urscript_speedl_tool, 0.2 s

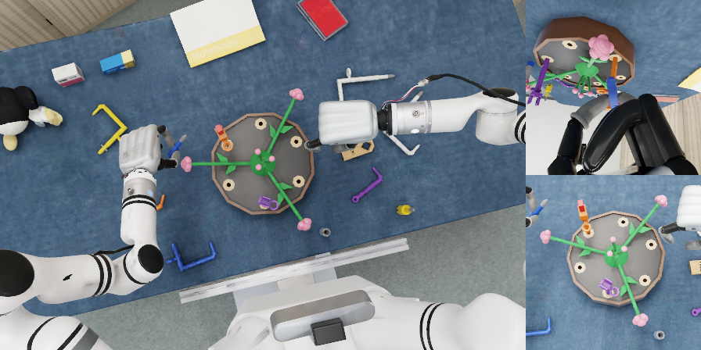R 133 797 136, -17 86 -49, -98 -21 -2, 26, tips -21 100 117, -37 123 138, -30 83 79, -44 83 63, -60 81 54. L -188 838 139, 67 71 20, -38 10 92, 10, tips 14 101 113, 42 113 137, 32 81 77, 43 81 61, 56 86 48. Camera 1008, 0 99 10, 100 0 0

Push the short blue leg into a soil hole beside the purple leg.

speedl(in_tool([0.003, 0.034, -0.003, -0.06, -0.38, -0.21]), a=5) # right
rq_move(198) # right
set_thumb([0.000, 0.000, 0.000]) # right
set_index([0.000, 0.000, 0.000]) # right
set_middle([0.000, 0.000, 0.000]) # right
set_ring([0.000, 0.000, 0.000]) # right
set_little([0.000, 0.000, 0.000]) # right
speedl(in_tool([-0.145, -0.033, 0.043, 0.17, -0.33, 0.02]), a=5) # left
rq_move(255) # left
set_thumb([0.000, 0.000, 0.000]) # left
set_index([0.000, 0.000, 0.000]) # left
set_middle([0.000, 0.000, 0.000]) # left
set_ring([0.000, 0.000, 0.000]) # left
set_little([0.000, 0.000, 0.000]) # left
